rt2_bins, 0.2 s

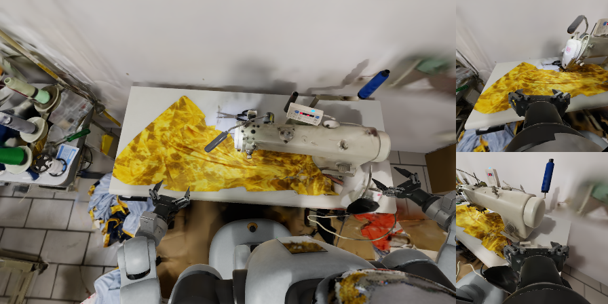R 297 -456 128, 74 31 -59, 38 -93 -1, 102. L 304 335 141, 78 -23 -58, -29 -96 -2, 102. Camera 135 152 1009, 31 -2 -95, -6 -100 0

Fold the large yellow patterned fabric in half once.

0 128 128 128 128 128 128 0 134 145 123 126 125 131 24
